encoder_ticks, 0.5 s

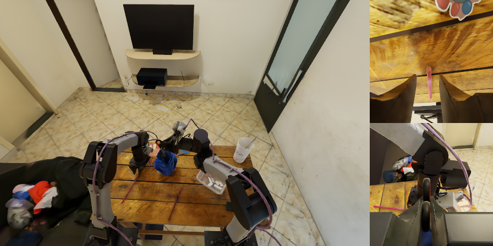R joints 26 94 54 47 -53 6, 334 60 265, 18 98 7, 98 -18 -1, 8. L joints -9 118 81 -62 -1 8, 302 222 26, -14 5 -99, -30 -95 -1, 31. Camera -88 -64 832, 70 2 -71, 3 -100 0
2348,3119,2665,2578,1446,2114,8,1944,3392,2969,1348,2031,2142,31

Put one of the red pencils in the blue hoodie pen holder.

2356,3200,2543,2755,1468,2112,0,1948,3398,2933,1375,2032,2151,30
